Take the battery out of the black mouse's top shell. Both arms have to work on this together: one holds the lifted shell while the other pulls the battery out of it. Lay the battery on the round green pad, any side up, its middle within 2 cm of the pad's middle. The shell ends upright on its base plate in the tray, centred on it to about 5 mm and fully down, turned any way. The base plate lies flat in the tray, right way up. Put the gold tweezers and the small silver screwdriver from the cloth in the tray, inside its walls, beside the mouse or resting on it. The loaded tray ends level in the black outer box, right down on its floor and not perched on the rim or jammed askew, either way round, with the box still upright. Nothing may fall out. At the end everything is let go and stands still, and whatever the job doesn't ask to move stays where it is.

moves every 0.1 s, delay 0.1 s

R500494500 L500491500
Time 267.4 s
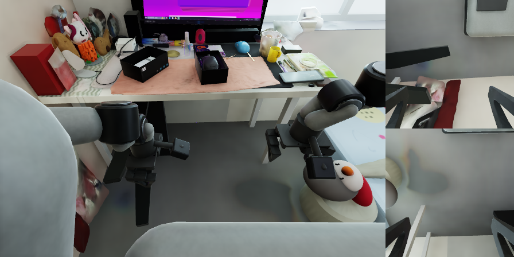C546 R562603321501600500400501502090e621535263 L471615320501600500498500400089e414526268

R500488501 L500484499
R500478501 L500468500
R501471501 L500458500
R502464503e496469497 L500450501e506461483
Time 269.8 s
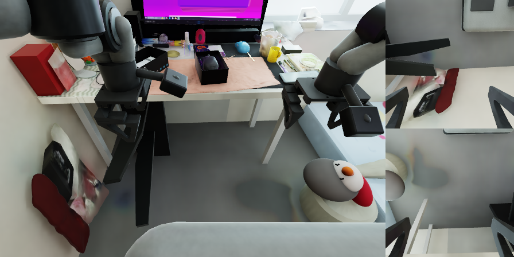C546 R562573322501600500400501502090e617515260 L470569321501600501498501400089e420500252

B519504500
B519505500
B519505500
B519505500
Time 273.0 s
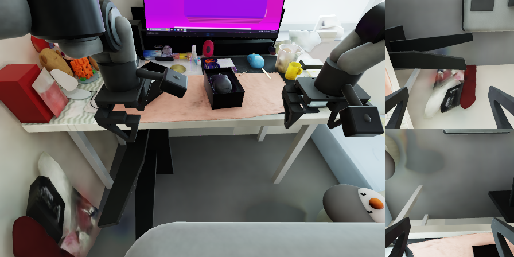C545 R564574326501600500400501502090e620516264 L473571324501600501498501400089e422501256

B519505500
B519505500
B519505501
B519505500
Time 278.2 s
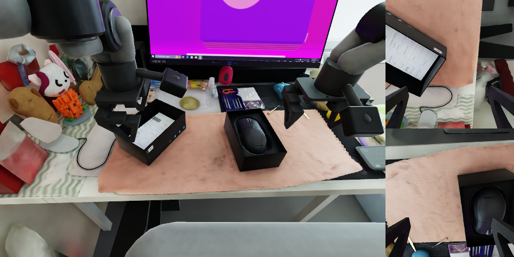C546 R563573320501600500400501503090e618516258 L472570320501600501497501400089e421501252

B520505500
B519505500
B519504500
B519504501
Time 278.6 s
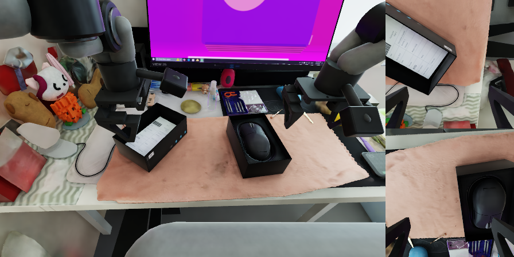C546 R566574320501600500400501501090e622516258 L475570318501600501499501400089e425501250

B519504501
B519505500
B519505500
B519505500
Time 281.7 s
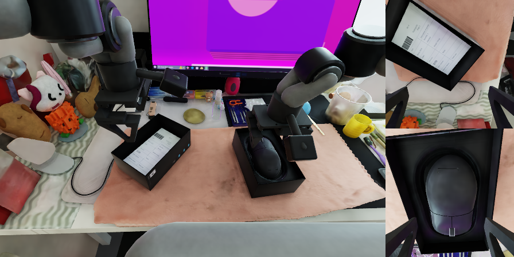C546 R545590323501600500400501496074e613525272 L470570321501600501498501400089e419500253

R498518497e497500503
R499517497e497497502
R501512500
R500505502
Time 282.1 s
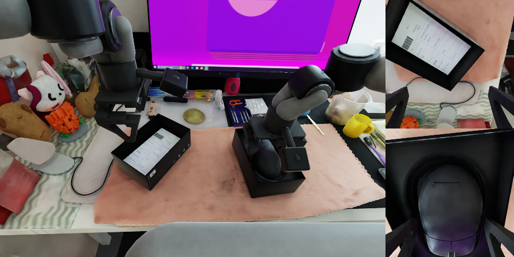C546 R544597322500600499400500496074e613527273 L470570321501600501498501400089e419500253

R500504498
R500504498499501500460
R500504497498501500460
R500503497498500500460
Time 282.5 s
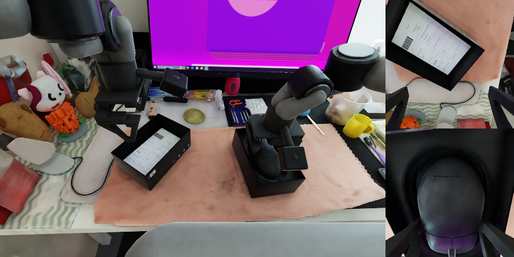C546 R545597323500600500400500496060e612527273 L470570321501600501498501400089e419500253

R500503497499500500460
R501503497499500500460
R501497496
R502491497
R503482498e498481495
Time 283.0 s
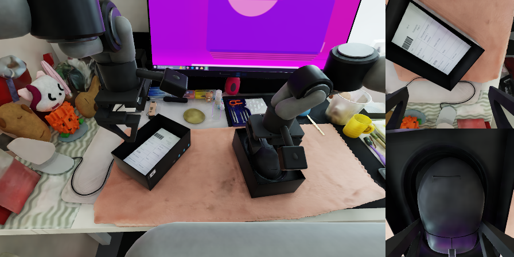C546 R544597323500600499400500496059e612526273 L470570321501600501498501400089e419500253

R504474500e497476494
R503461501
R502453501
R503454503
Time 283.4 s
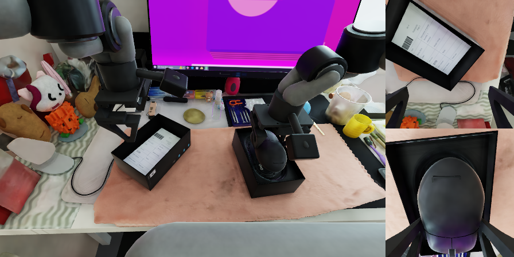C546 R544586321499600497400499496059e611519271 L470570321501600501498501400089e419500253

R503459503
R503471501
R503478502e494482494
R502488501e495486495
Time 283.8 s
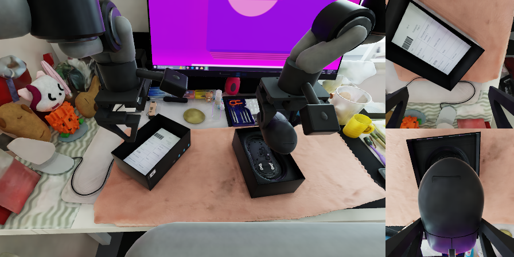C546 R545572322499600498400499497059e610512269 L470570321501600501498501400089e419500253

R500494500
R497497499
R499498499
R499499499
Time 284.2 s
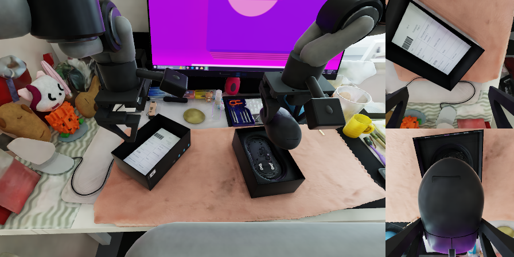C546 R546570323501600499400501497059e609509268 L470570321501600501498501400089e419500253

R499499498
R499499499
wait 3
R497499500499501504490 L502499500499499496500
R495498501498502508490 L504499501498498492500
R491498503497504514490 L506497504497496485492
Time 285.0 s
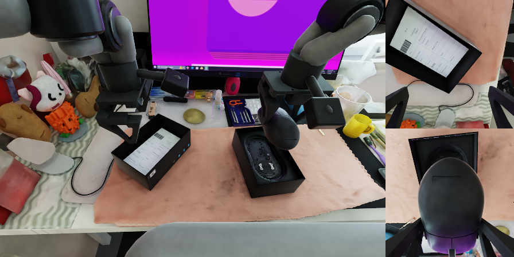C546 R544570322496600498400496496059e609510267 L472570320504600499498499400089e419500253

R489497506496507519490 L506496506495495480492
R487497506494507523490 L507496507494494476487
R486497506493508525490 L509496507493493474492
R485497507493508526490 L510496506493492473488
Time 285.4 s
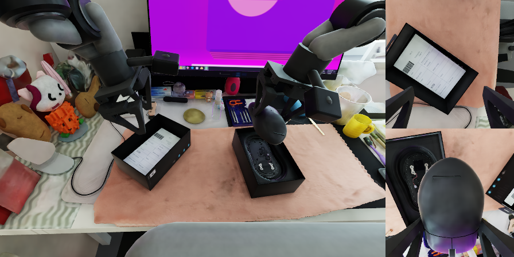C546 R538568324467594494406468505059e611512266 L476567322534594492502491400074e417502251

R484497506493508526490 L510495507493493473492
R484496507493508526490 L510495507493493472487
R485497506493508526490 L509495508493493473492
R485497506494508526490 L509495508493493473487
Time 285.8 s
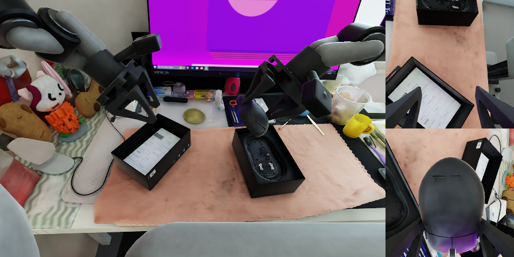C546 R530565326433574491426435518059e613517266 L482564325569572488504479402057e415505250

R485497506494507526490 L510495507493493473492
R485497506494507526490 L510496506492493473490
R485497506493507526490 L510496506492493473495
R484498506493507525490 L513496507492493474490
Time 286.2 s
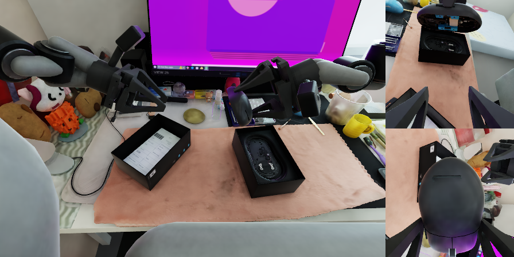C546 R523562329409542495459414531059e615524267 L486560328592539490503468405043e414509253

R483498506494507525490 L517497505492494474493
R486499506495506521490 L522497504494496479489
R488499504496504517490 L523499503495497484492
R491498503497503512490 L526498502498498491500
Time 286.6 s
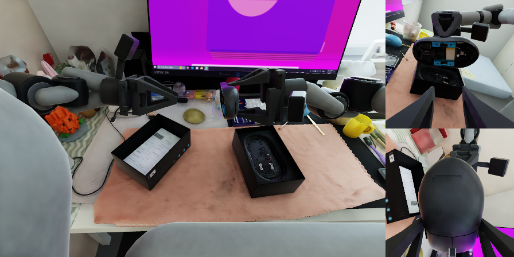C546 R517561331401510502491409540059e615534270 L493559331600507495498459409028e413515258

R493499503498503508490 L530500498499500496500
R496500502499502504490 L527499498
R498500501 L523499499
L512500499
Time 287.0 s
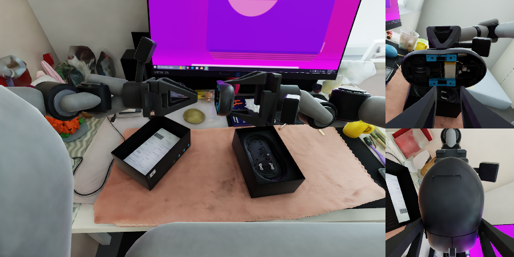C546 R515560332400500504502410543059e615538271 L503558331600501496497458409026e413518262

L505500499
hold
hold
hold
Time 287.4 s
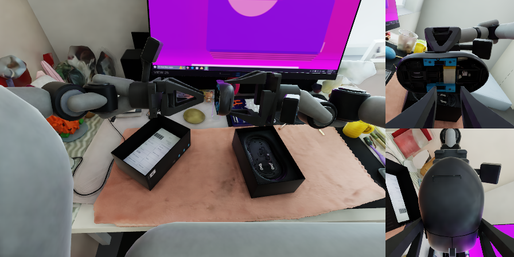C546 R515560332400500505502410543059e615538271 L505558330600501496496458409026e413519263

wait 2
L507499499
L513498499
L518497498
L518497498
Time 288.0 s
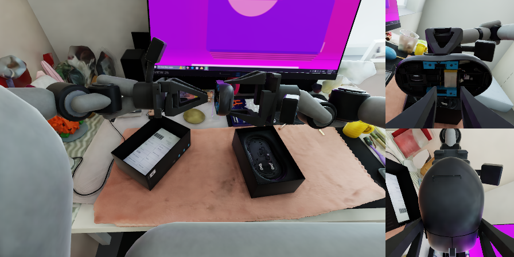C546 R515560332400500505502410543059e615539271 L508558331600501497497458409026e413519264

L515498498
L513499498
L511500498
L511500497
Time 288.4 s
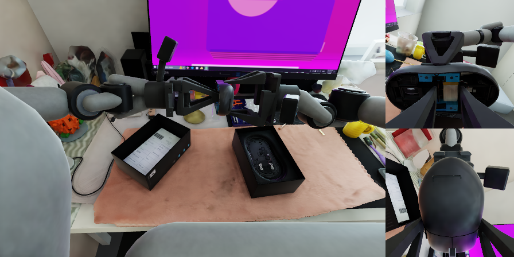C546 R515560332400500505502410543059e615539271 L514558331600500497497458409026e414521267

L507500498500501500474
L503500498500501500474
R499499498 L503499497500501500485
R499499498 L503499497500501500485
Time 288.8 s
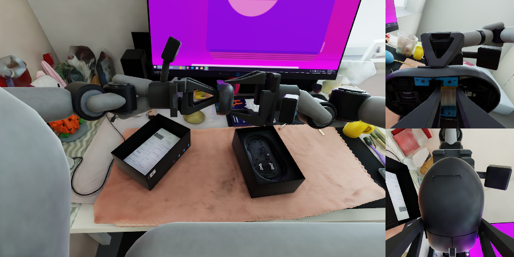C546 R515561333400500506502410543059e615539271 L515558331600500497498458409016e414521268

R499499498 L503499497500501500485
R499499498 L500499497
R500499498 L497499497
L492499498
L489500499
L480501501
R502502502 L473501502
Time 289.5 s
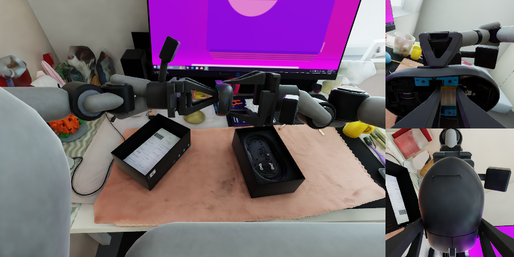C546 R514560331400499504502409542059e615539271 L513557329600499495495458409016e414521266

R502502502 L472501504
R502501502 L480500502
R501501502 L489499501
L494499502
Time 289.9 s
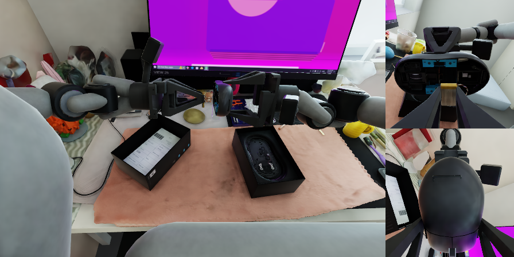C546 R514560331400499504502410542059e615539271 L506558330600501495496458410016e413518263

L497499502
L497499502
L497499502
L498498501
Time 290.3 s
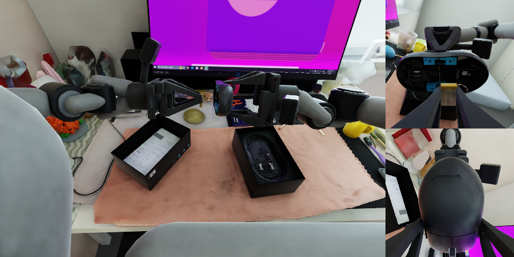C546 R514560331400500504502410543059e615539271 L505558330600501496496457410016e413518262

L499499501
hold
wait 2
R502501500501499497490 L493500500
R503502499502498495490 L486499500
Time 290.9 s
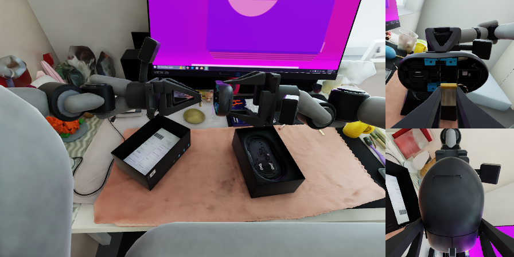C546 R514560331400500504502410543059e615538271 L504558330600500496496458409016e413518262

R506504497503497490490 L483501503501500503490
R508504495503496487490 L485503505503501505490
R511505495504495482490 L490507508507503510490
R513507494504494480490 L494510511510505515490
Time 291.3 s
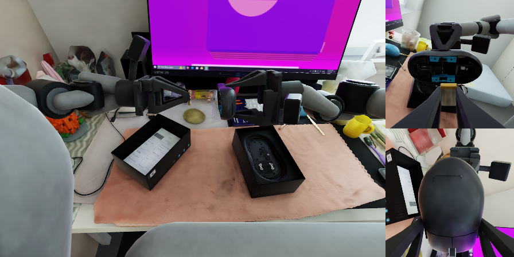C546 R517562331401515501487409539059e615534270 L498559332600504495497461408016e413517261

R514508494505494479490 L498509515514506519490
R514508493505494479490 L502510515516507521490
R514508493505494478490 L503511517516507521490
R514508493505493478490 L503511518515507521490
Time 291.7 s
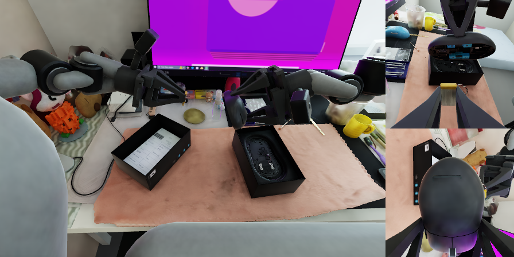C546 R523566329410543496458415531059e615526268 L496564337594532490497479402016e414516265

R514507494505493479490 L503512519516506522490
R514508493504494479490 L502511519517506522490
R514508493504494478490 L502510519516506521490
R514507494505494478490 L501509520516506521490
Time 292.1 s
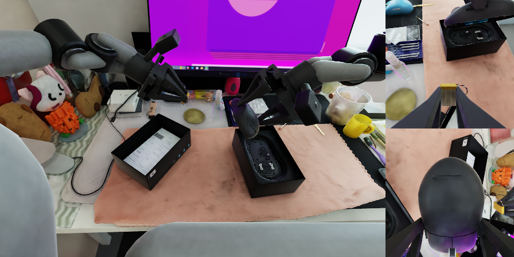C546 R529570327428569492431431522059e614520267 L496569344579560492491500400016e417515270

R513506494505494479490 L502509520517506521490
R512507493505493479490 L502509520517507521490
R513509493505493478490 L502510520516507521490
R513508494505494478490 L502512519516506522490
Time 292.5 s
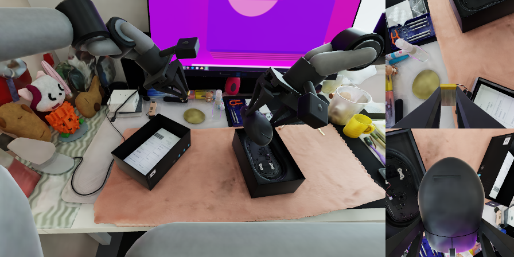C546 R535573326452588493412453513059e613516267 L496574352558581502478518404016e420514276

R512508494505494478490 L502512520517506521490
R513508494505493478490 L504512521517506520490
R511510494504493481490 L505516520515506519490
R510511496504495483490e498503506 L507519519514506518490
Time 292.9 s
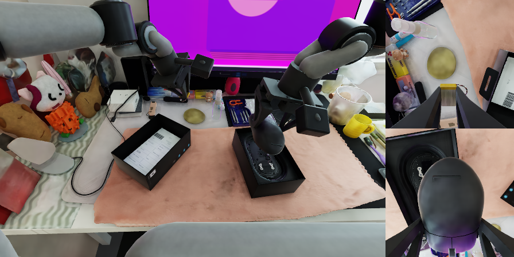C546 R541577324481598496402481503059e611514268 L495580360533593518463530412016e425513281

R508514496503496487490 L507521518511504513490
R505516496502496490490 L507523517508503508490
R503519497501498494490 L506527515505501504490
R500522496499499497490 L506533511
